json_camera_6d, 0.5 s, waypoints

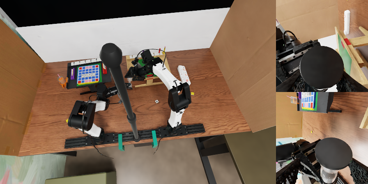R -56 -93 920, -80 35 49, 56 16 81, 73. L -59 -46 923, 92 -36 13, -6 21 98, 38. Camera 1011, -2 -48 -88
{"right": {"position": [-0.056, -0.093, 0.920], "rotation": [-0.208, -0.923, 0.324, 0.564, 0.157, 0.810], "gripper": 0.073}, "left": {"position": [-0.059, -0.046, 0.923], "rotation": [0.375, 0.911, -0.170, -0.061, 0.207, 0.976], "gripper": 0.038}}

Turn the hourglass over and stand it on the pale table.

{"right": {"position": [-0.052, -0.086, 0.931], "rotation": [-0.191, -0.915, 0.355, 0.592, 0.181, 0.785], "gripper": 0.074}, "left": {"position": [-0.059, -0.046, 0.923], "rotation": [0.371, 0.912, -0.175, -0.058, 0.211, 0.976], "gripper": 0.025}}
